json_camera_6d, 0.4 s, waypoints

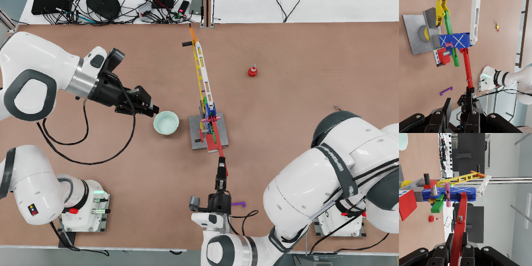R 77 97 814, 10 -91 40, -3 -41 -91, 17. L -138 -64 697, 73 33 60, 68 -28 -68, 25. Camera 1060, -3 -38 -93
{"right": {"position": [0.077, 0.097, 0.814], "rotation": [-0.995, -0.077, 0.066, -0.029, -0.407, -0.913], "gripper": 0.017}, "left": {"position": [-0.138, -0.064, 0.697], "rotation": [0.056, -0.902, 0.429, 0.680, -0.280, -0.678], "gripper": 0.025}}

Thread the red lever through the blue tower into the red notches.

{"right": {"position": [0.069, 0.075, 0.821], "rotation": [-0.997, -0.049, 0.051, -0.027, -0.408, -0.913], "gripper": 0.000}, "left": {"position": [-0.138, -0.064, 0.697], "rotation": [0.056, -0.902, 0.428, 0.680, -0.280, -0.678], "gripper": 0.025}}
